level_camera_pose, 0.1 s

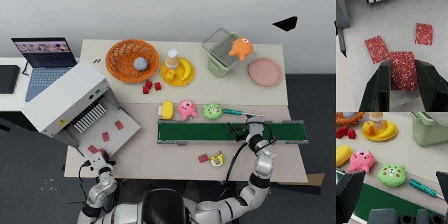R 289 808 271, -34 43 84, 93 1 37, 82. L -293 921 155, -38 51 77, 89 0 45, 25. Camera 1034, 0 93 36, 100 0 0
R572702318466543584593501537082 L427730289462551577589500545025

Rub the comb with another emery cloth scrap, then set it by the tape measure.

L427730289461551577589500545000
